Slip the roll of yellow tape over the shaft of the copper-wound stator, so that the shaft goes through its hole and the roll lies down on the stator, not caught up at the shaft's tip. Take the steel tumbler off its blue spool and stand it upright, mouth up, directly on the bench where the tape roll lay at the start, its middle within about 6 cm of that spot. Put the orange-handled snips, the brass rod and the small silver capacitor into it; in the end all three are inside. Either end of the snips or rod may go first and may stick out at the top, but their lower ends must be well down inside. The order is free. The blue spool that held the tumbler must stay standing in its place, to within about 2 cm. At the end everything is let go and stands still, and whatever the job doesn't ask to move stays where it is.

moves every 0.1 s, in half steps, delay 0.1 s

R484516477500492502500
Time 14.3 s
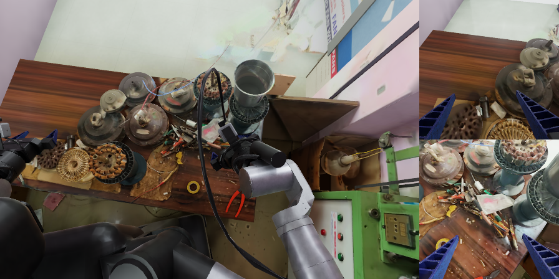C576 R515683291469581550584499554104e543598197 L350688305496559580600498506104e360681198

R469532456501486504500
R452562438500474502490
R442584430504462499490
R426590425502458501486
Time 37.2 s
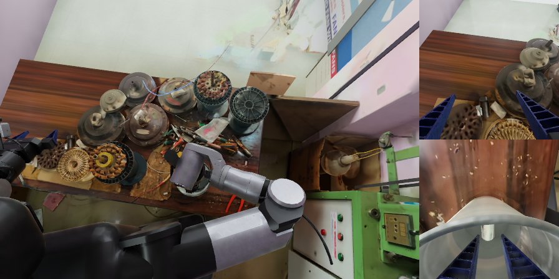C576 R485725263504600493484494401037e542631240 L350688305496559580600498506104e360681198

hold
hold
R498470500
R499438504
R497398515
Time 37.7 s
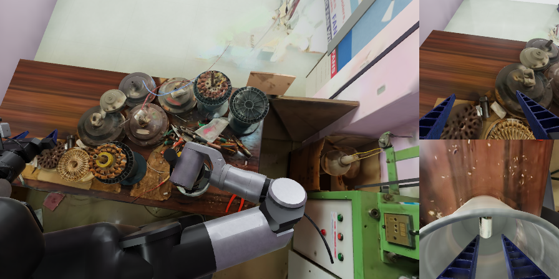C576 R485719262504600492484492402037e542626241 L350688305496559580600498506104e360681198

R496376515
R497366523500502498500e502418516
R500366527494506499500e497430513
R512398559492514508500
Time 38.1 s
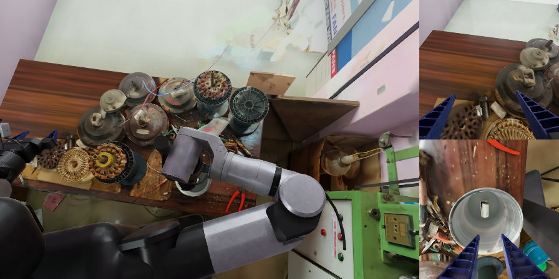C576 R484692264504599486482487402037e543611244 L350688305496559580600498506104e360681198

R529432584491522514500
R559492589495534520506
R581538589501538520506
R604568563503538514506
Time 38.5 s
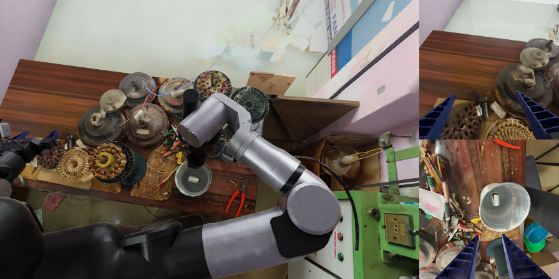C576 R494688281488598484467481408042e544605240 L350688305496559580600498506104e360681198

R604576549509536510500
R612582528511534503500
R612582520515534501500
R613580507516534500500
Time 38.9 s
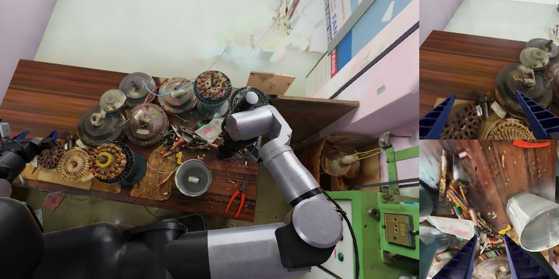C576 R516704289480598497447487416045e547612229 L350688305496559580600498506104e360681198

R614580503520536499500
R611582500524538498500e500546432
R607584499527538500500e493554438
R572580499516526500500
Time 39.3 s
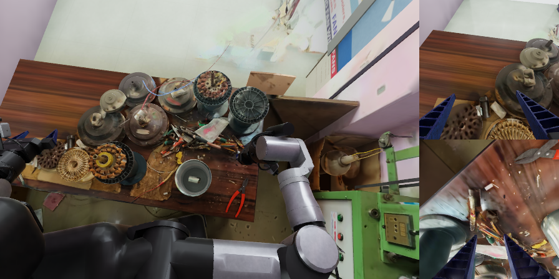C576 R538721291482596520427501431045e547623218 L350688305496559580600498506104e360681198

R537578499508514500500
R511540510506506501500
R504514501
R503498503
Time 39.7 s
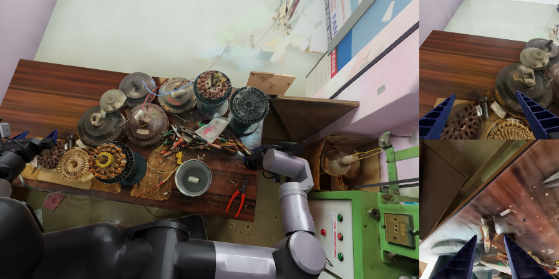C576 R542731290483596524423502436045e545631215 L350688305496559580600498506104e360681198

hold
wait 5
R501518504
R501536506
R497536505
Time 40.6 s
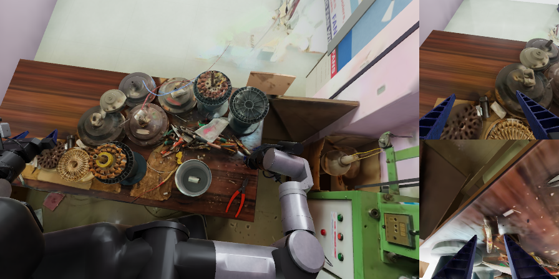C576 R543734291484596525423503437045e545632215 L350688305496559580600498506104e360681198

R497524503
R497512503
R498508500
R498504500500498500460
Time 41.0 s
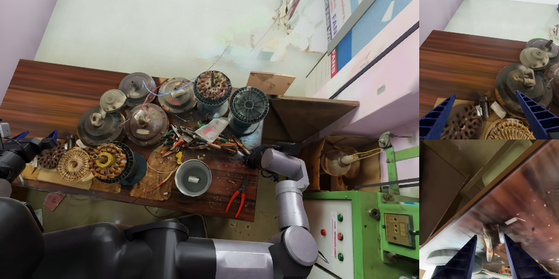C576 R542737292484596525422503437045e544636217 L350688305496559580600498506104e360681198

R498504500500498500460
R498502500498498500469
R498502499498500500470
R497502497500500500470
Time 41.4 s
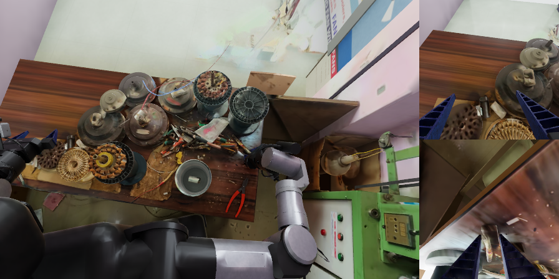C576 R543737292484596524423503437031e544636217 L350688305496559580600498506104e360681198

R497502497500498500470
R499502496
hold
hold
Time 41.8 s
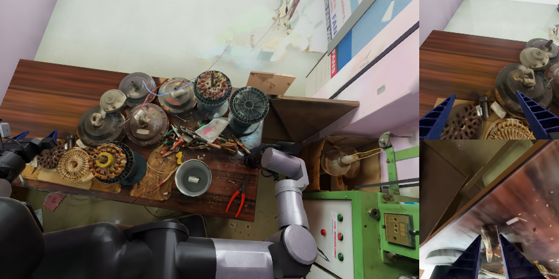C576 R542737292483596524423503436031e544635217 L350688305496559580600498506104e360681198

hold
R500470498
R500440498
R492398500498502499490
R478374493492506500490
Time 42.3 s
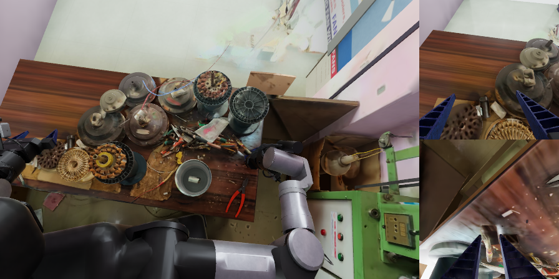C576 R542727290484596522422501438031e546627216 L350688305496559580600498506104e360681198

R449378475482506500490
R427394460473508500490
R411406448468506497490
R406412445468506495490
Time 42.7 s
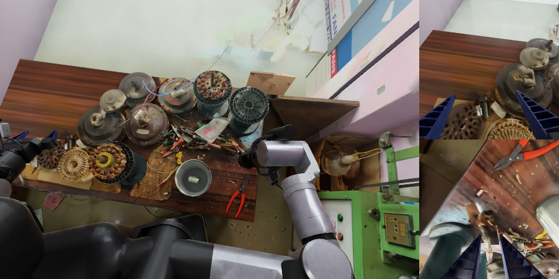C576 R529704282485599505417490445031e548609216 L350688305496559580600498506104e360681198

R405418441465506490490
R404420437460504487490
R404426435458502481490
R407430432457502477490
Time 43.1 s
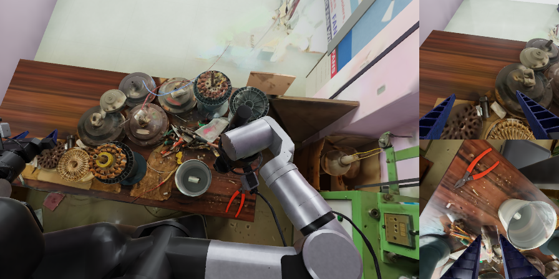C576 R510688267494597475412483456031e545598227 L350688305496559580600498506104e360681198

R422444443464500480490
R442460456471500484490
R470480478486498493490
R491494496
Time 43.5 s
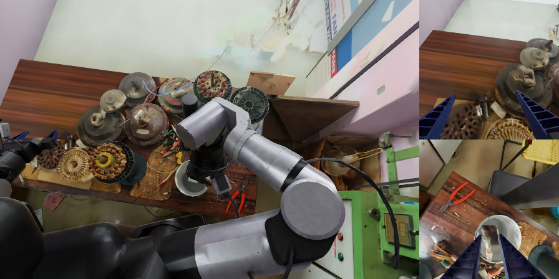C576 R498680257503589455409484461031e540589243 L350688305496559580600498506104e360681198

hold
R497498503
R497498503
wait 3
R492532500497506495490
R483564498491510490490
R481600488483516481490
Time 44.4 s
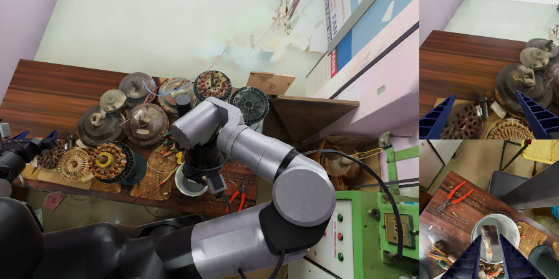C576 R495686258505589454408486463031e533588252 L350688305496559580600498506104e360681198

R474622486480522478490
R478612485481520482490
R485592487486516485490
R490560494491512490490
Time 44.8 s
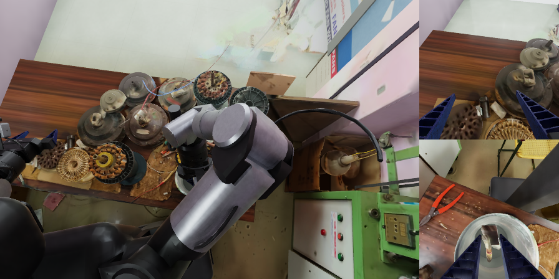C576 R490708256509582443403494477031e518591272 L350688305496559580600498506104e360681198

R493536496492506494490
R498518499497504497514
R500508498500502498514
R502502500500502500512
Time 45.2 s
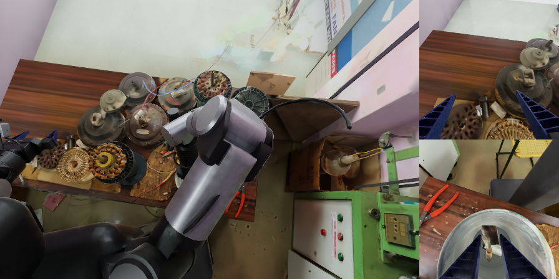C576 R488712256509580441402496480042e513596277 L350688305496559580600498506104e360681198

hold
hold
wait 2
R504470499
R508438498
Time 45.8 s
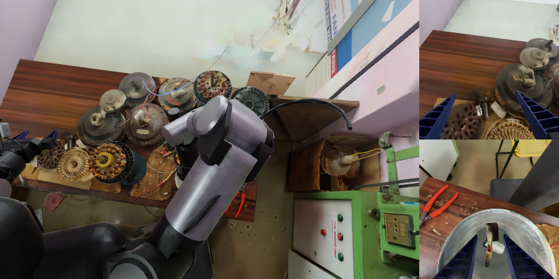C576 R489710256509580441402496480043e515594274 L350688305496559580600498506104e360681198

R514406497502502501500
R517388494505504505500
R537428476516514508508
R557472462525520508508
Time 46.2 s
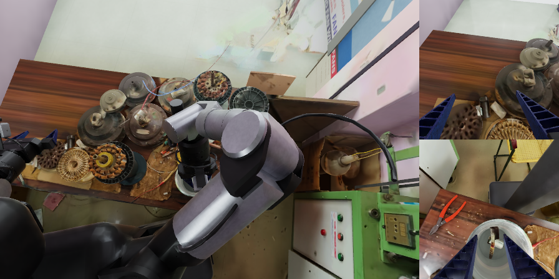C576 R494692255504584446401495485046e529590256 L350688305496559580600498506104e360681198

R564516443525526508513
R564544449531528507510
R570572448537536501515
R573588453545544497511
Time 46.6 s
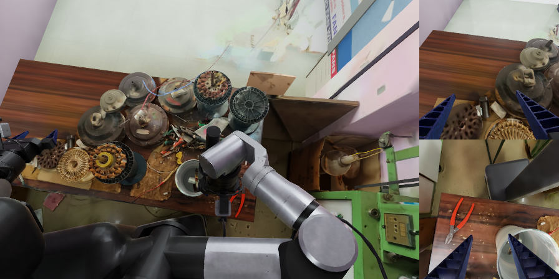C576 R510701245492594468400493505063e544603215 L350688305496559580600498506104e360681198

R566590457549546490512
R558588461549546482507
R537580466543540481500e406542358
R526576471537534481500
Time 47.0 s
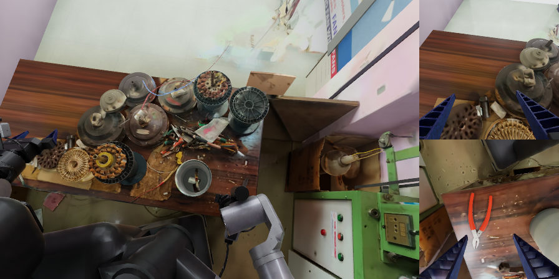C576 R524719239501600506406499534075e533616176 L350688305496559580600498506104e360681198

R512574483526522488500
R503574489513514495500
R502542501505506497500
R498514500e484522494
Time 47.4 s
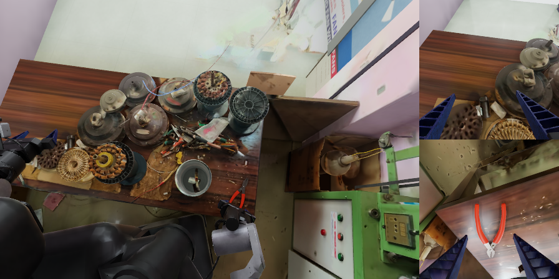C576 R527732237509598518411500545075e520626164 L350688305496559580600498506104e360681198

Re491510496
hold
hold
hold
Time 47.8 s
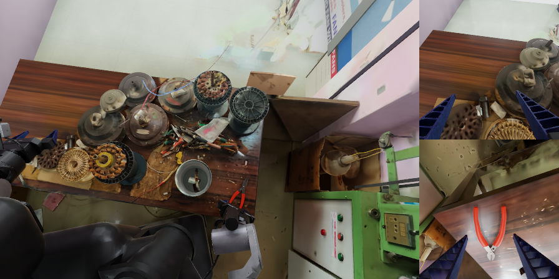C576 R527732237509598518411500545075e518629164 L350688305496559580600498506104e360681198

R500518502
R502534501
R500532500
R498520500
R498510500
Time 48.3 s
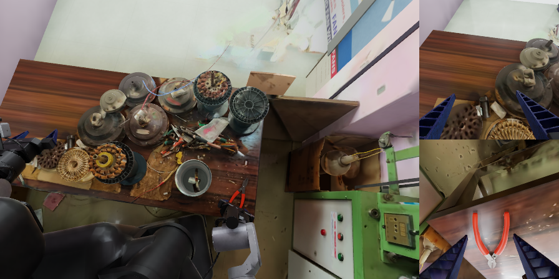C576 R527738237509598518411500545075e518632165 L350688305496559580600498506104e360681198

R498504500
R500504500502500500460
R500504500502500500460
R500504498500500500460
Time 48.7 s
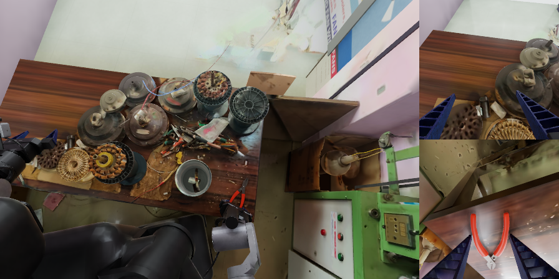C576 R527738238510598519411500545048e518632165 L350688305496559580600498506104e360681198

R497498497498500500460
R498498499498500500460
R498498499500500500460
hold
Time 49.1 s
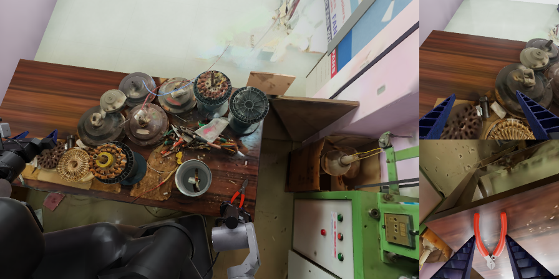C576 R527738237509598518411500545048e518631164 L350688305496559580600498506104e360681198

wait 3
R500472500499498502490
R500446500
R494418510491494513490
R481404517483490523490
